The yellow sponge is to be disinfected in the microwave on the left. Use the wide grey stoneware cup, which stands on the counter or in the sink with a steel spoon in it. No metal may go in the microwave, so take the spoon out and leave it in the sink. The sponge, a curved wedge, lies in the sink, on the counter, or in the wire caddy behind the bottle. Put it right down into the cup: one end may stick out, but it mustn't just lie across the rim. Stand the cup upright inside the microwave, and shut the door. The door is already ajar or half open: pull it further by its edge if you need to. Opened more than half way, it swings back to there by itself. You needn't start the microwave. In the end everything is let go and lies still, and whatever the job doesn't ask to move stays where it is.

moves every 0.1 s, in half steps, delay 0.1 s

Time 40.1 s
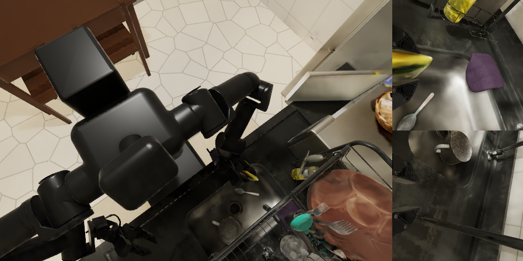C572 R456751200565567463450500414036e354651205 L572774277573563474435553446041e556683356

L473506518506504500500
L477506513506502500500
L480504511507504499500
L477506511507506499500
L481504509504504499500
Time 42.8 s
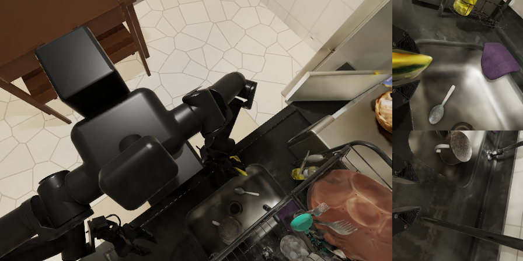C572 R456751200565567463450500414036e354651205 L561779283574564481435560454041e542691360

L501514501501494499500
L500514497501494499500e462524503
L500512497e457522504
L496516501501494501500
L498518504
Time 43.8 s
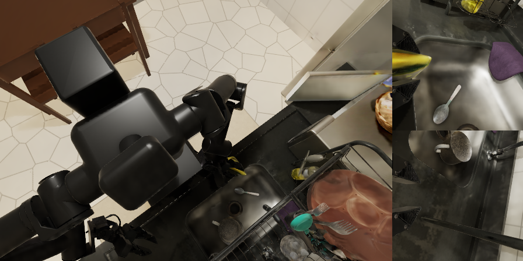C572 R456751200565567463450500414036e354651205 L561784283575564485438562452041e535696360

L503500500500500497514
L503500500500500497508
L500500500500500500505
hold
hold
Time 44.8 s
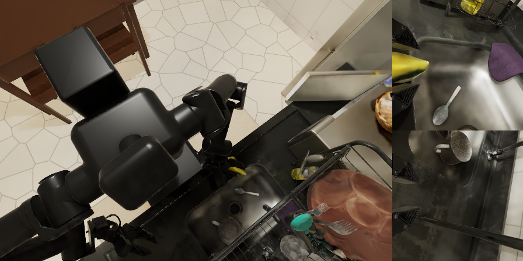C572 R456751200565567463450500414036e354651205 L562782283576562483439562450056e536694362

L487500521484518498505e494458544
L483502532479520498500
L483506538479524498505
L480508540480526497500
L482508536480524497500
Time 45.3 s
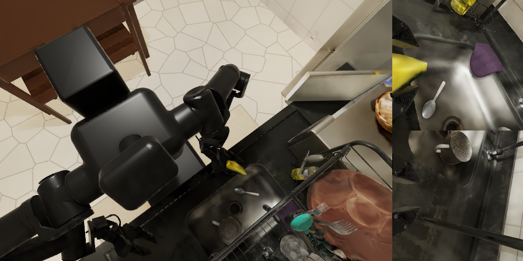C572 R456751200565567463450500414036e354651205 L559780286573553456431553450062e536686369

L482512536479524498500
L485512533480522497500
L489514532485518495500
L491510522487514498500
L492510518487512498500
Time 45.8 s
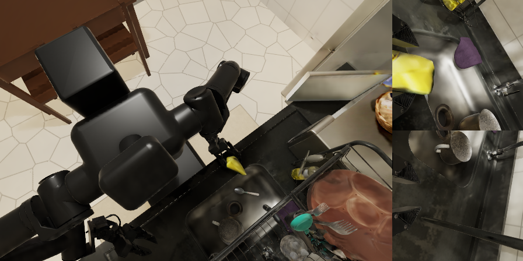C572 R456751200565567463450500414036e354651205 L556781292564541435424545454063e535684371

L494506514486512497500
L492510515486514497500
L494508511490510498500
L498510510
L498510507
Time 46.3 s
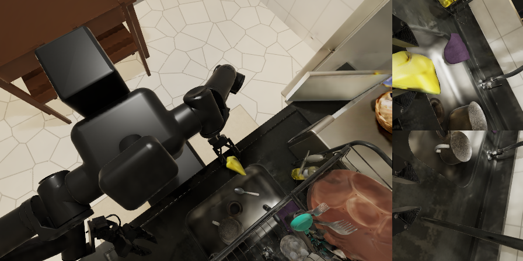C572 R456751200565567463450500414036e354651205 L555781294558531425421541456063e532688369

L498510507
L498510507
L498510507
L498510507
L498510507
L498510507
L498506507
L498502507
L498502504503502500494
L498502504503502500494
L498502504501500499488
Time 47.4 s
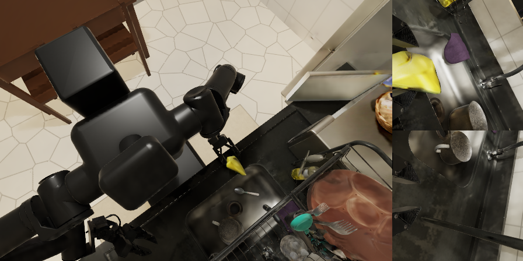C572 R456751200565567463450500414036e354651205 L555781294558532425420542457059e532688369

L498502504500500500488
L500502503500500500488
L499502501501500501488
L499502501501500501488
L499502501500500500488
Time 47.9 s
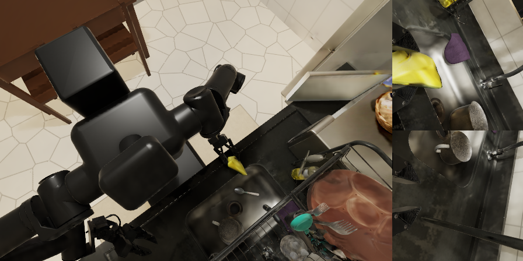C572 R456751200565567463450500414036e354651205 L555781294558532425420542456045e532688370

L499502501500500500488
L499502501500500500494
L499502501500500500494
L500482497500500500494
L500462494501500499504
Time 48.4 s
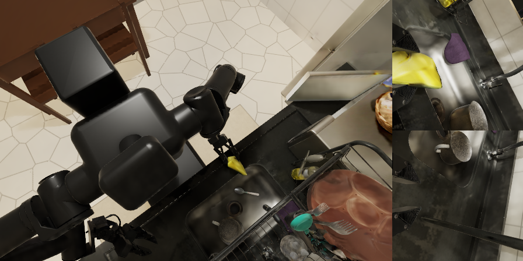C572 R456751200565567463450500414036e354651205 L554781294558532425420542457045e534686370

L500436492
L500420489
L500448492
L500482497
hold
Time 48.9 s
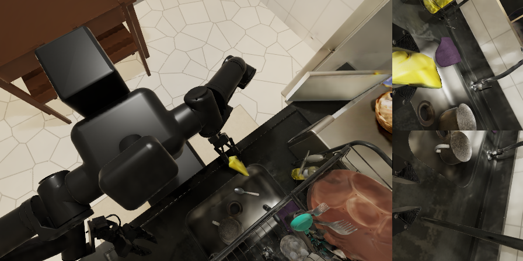C572 R456751200565567463450500414036e354651205 L554769293558532425420543457045e541677372

L501496499
L503496497
L504498499
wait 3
L496498484498494504500
L491496470496488507500
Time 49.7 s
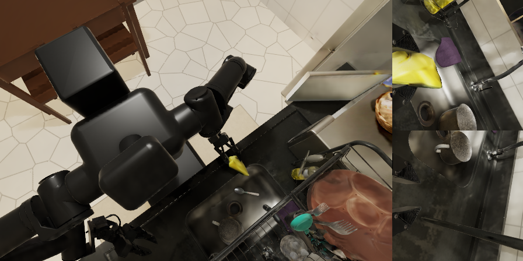C572 R456751200565567463450500414036e354651205 L555769292559533426421542456045e540678372

L482490448493480510500
L479490440493476512500
L477488431490474515500
L477488431490474515500
L478488427491476514500
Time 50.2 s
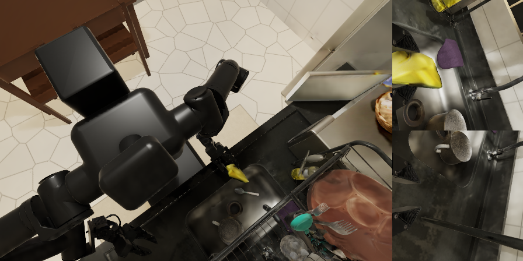C572 R456751200565567463450500414036e354651205 L550767279569536437428531438045e533685371

L481490427492478515500
L485490426495480518500
L488490426497484520500
L491488423497488520500
L495490425498488521500e470538471
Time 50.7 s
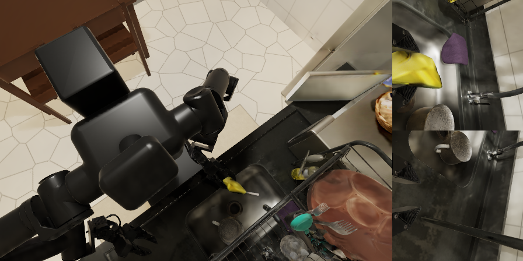C572 R456751200565567463450500414036e354651205 L546767263572547449435520427045e524695366

L498490422499490523500e471540467
L500490424499492523500
L501490422499494523500
L504488422501494524500
L508488421501496524500
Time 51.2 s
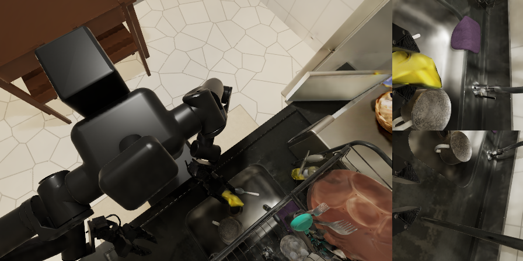C572 R456751200565567463450500414036e354651205 L545768246562564456437508423045e521704356

L511486418499498523500
L511488421502498523500
L511488421503498524500
L514490421501498524500
L515490420501498524500e496530411
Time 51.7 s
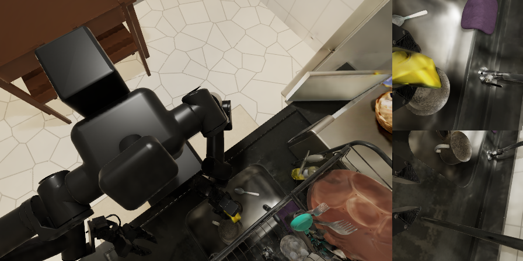C572 R456751200565567463450500414036e354651205 L545768228546579459437496423045e521713339

L512492428504498521500e497524412
L511490435501498518500
L509492448501498516500
L508494471500498508500
L505494473500500506500
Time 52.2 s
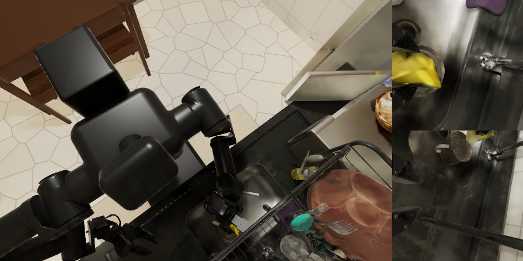C572 R456751200565567463450500414036e354651205 L547767216533586462439489422045e523717323

L501500477501500507500
L504496475501500507500
L502496479501500507500e525496477
L502496479500500506500e529494481
L505498482501500504500
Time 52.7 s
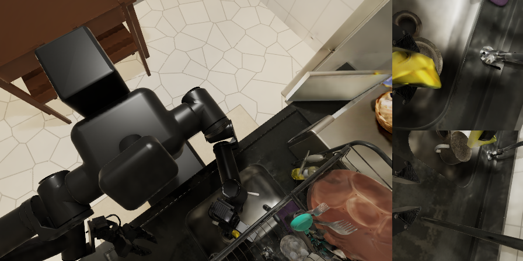C572 R456751200565567463450500414036e354651205 L547768211527589463440486421045e525717317

L503500483501500504500
L501498483501500504500
L500498489
L502496493e513496499
Le511496503
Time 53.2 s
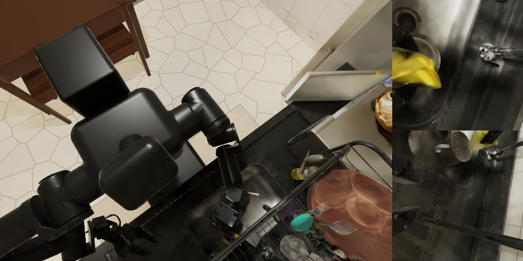C572 R456751200565567463450500414036e354651205 L547768209524590464441485421045e527716314

hold
hold
hold
L497508500
L496516501
L494528503
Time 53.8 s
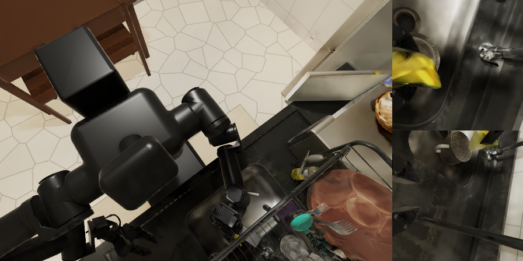C572 R456751200565567463450500414036e354651205 L547769208525590464440485421045e529716314

L493536504
L494540505e508498512
L496538504e511496512
L500538506
L500536500
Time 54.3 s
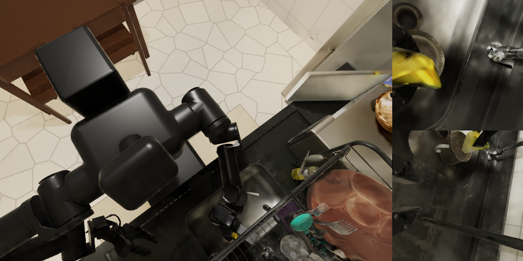C572 R456751200565567463450500414036e354651205 L546778209525590464440485421045e529716316

L499536501
L497536503
L497536500
L496538501
L496538501
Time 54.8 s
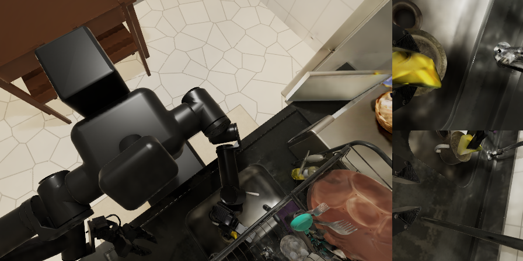C572 R456751200565567463450500414036e354651205 L547787209525590464440485421045e529716315

L497538500
L497534500e507498499
L496526498e510498499
L500520500
L500512500
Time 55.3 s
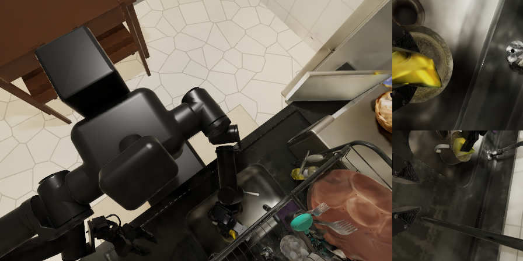C572 R456751200565567463450500414036e354651205 L546794209525590464440485421045e529716315

L501510499
L500512497
L499514499
L499514499
L499514499
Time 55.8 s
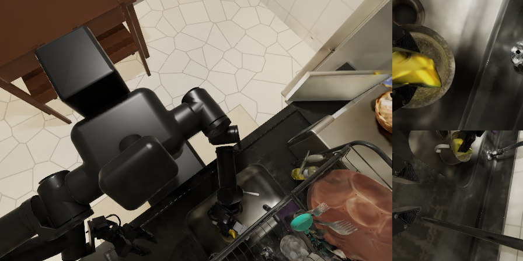C572 R456751200565567463450500414036e354651205 L546798210525590465440485421045e529716314

L499508499
L497502497
L499498496
L499498496
hold
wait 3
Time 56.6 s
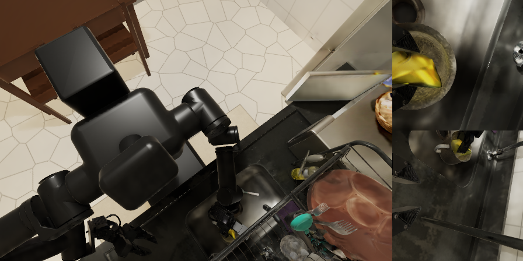C572 R456751200565567463450500414036e354651205 L546799209525590464440485421045e529716314

L500500500500502500514
L500500500500502500513
L501500501500500500510
hold
hold
